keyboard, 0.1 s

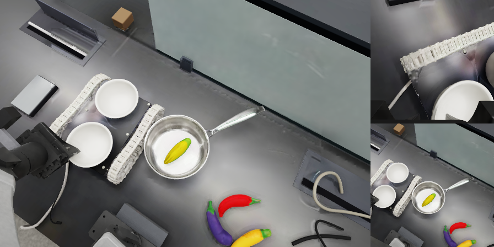R -281 566 100, 2 87 49, 78 -32 54, 40. Camera 668, 2 95 32, 100 -2 0

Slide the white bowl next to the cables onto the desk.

> x1
